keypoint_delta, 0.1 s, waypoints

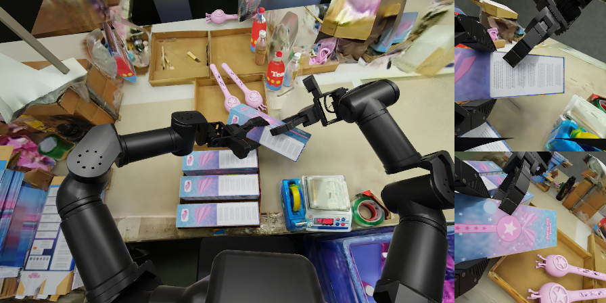R 128 733 375, -77 63 -3, 47 61 64, 95. L 90 730 361, 78 52 34, -29 79 -54, 81. Camera 909, -7 93 36, 100 8 0

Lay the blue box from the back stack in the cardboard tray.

R498500499495492490505508506 L500500498505487508495513492
